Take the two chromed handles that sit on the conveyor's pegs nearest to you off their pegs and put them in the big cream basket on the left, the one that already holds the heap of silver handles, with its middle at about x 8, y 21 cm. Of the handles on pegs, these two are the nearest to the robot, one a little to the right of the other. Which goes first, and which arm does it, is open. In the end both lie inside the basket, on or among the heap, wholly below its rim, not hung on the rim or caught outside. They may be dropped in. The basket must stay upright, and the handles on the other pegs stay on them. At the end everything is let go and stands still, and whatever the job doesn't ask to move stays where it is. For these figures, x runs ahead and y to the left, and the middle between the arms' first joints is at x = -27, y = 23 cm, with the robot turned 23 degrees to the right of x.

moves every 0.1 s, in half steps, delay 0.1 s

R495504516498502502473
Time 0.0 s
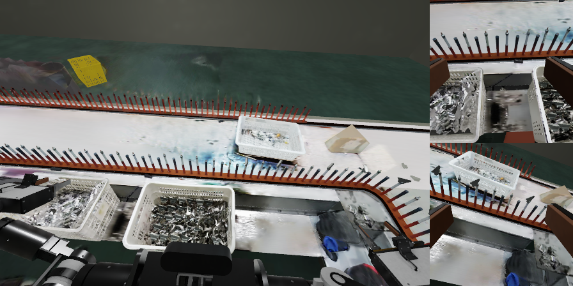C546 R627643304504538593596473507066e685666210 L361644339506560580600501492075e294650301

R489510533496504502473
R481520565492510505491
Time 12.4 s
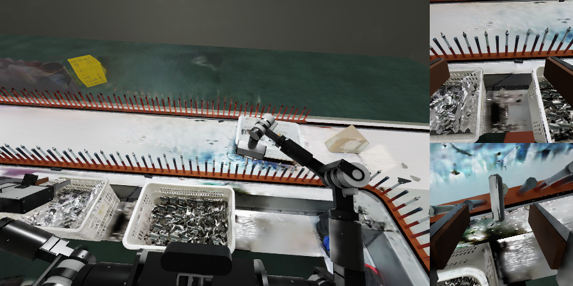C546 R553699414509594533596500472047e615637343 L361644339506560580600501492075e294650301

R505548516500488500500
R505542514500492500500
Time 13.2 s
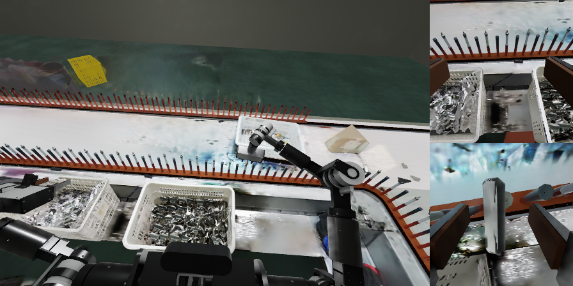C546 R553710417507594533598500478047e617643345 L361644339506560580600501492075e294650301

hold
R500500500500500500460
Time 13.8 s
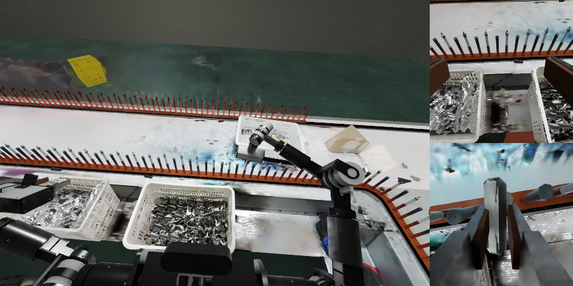C546 R553710417507594533598500478013e617643345 L361644339506560580600501492075e294650301

R500500500500500500487
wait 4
R500482500
R500466500
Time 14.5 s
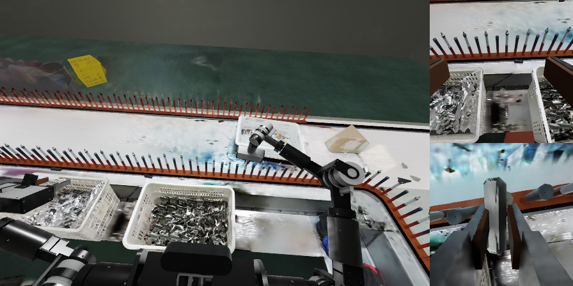C546 R554709417508594533597500478013e617642345 L361644339506560580600501492075e294650301

R496440498
R492420493
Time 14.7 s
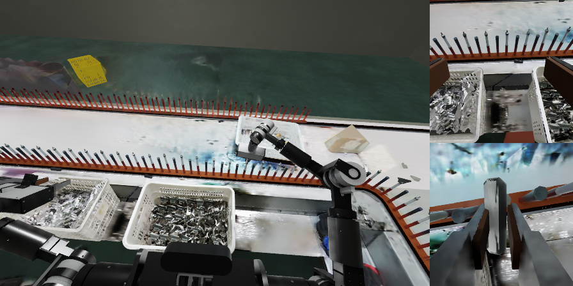C546 R553700417508594533597500478013e615639343 L361644339506560580600501492075e294650301

R476438476
R459460461
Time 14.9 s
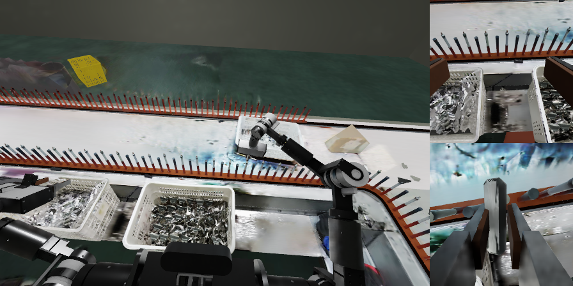C546 R551695415508594533597500478013e613636342 L361644339506560580600501492075e294650301

R440486439498500500490
R424508422496500502490
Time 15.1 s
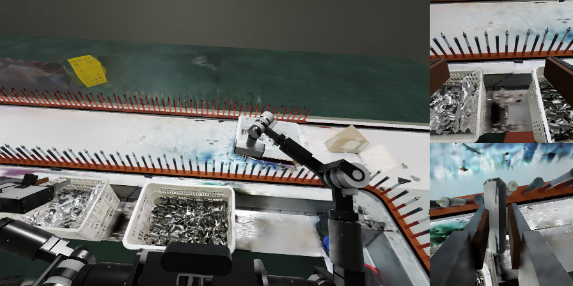C546 R545694408508594532597500477013e610634341 L361644339506560580600501492075e294650301

R418516416496498502490
R418518412496498500490e453476486
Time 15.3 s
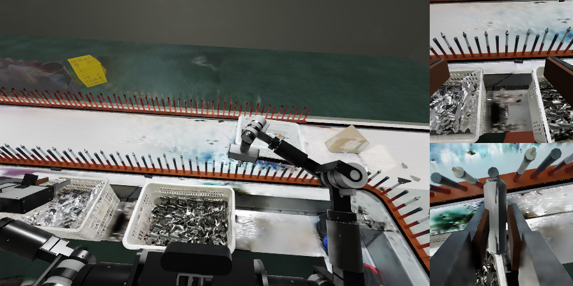C546 R533696396507595530597500478013e605632340 L361644339506560580600501492075e294650301

R418516412496500500490e445476484
R418516414496500500490
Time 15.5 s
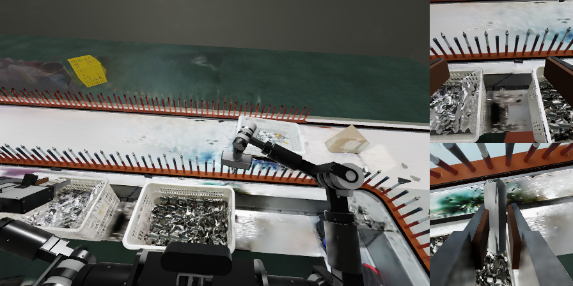C546 R527698389507595529597500477013e600631339 L361644339506560580600501492075e294650301

R416520413494498502490
R416520413
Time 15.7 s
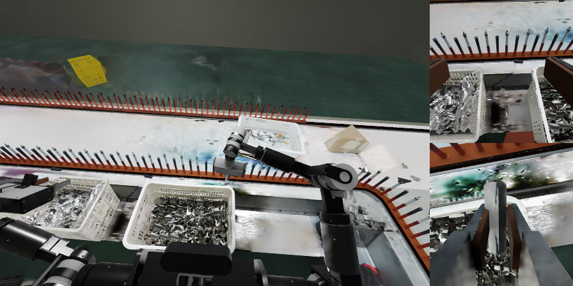C546 R517700379506596527597500477013e594630338 L361644339506560580600501492075e294650301

R420534416496500502490
R422546418494500502490
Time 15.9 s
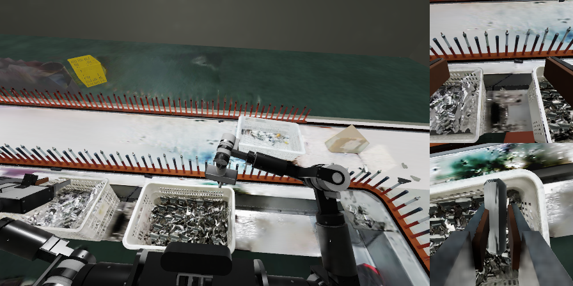C546 R508703369505597526597501477013e587630338 L361644339506560580600501492075e294650301

R433568429e438514495
R443588437496498500490e444522502
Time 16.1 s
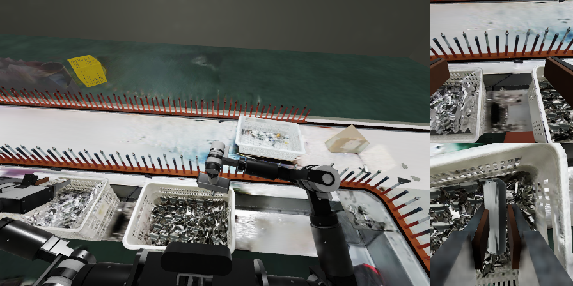C546 R500710361505597524597501477013e580632338 L361644339506560580600501492075e294650301

R461602455494498500490
R472614468
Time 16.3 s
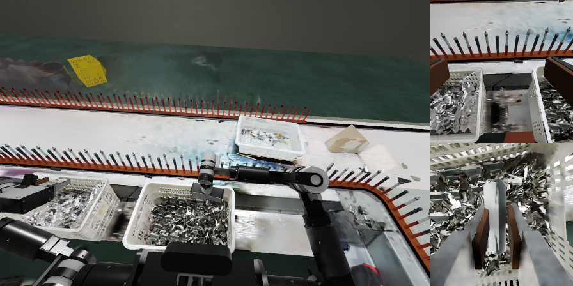C546 R495725356504597522597501478013e574637339 L361644339506560580600501492075e294650301

R485616483496500500490
R496616494
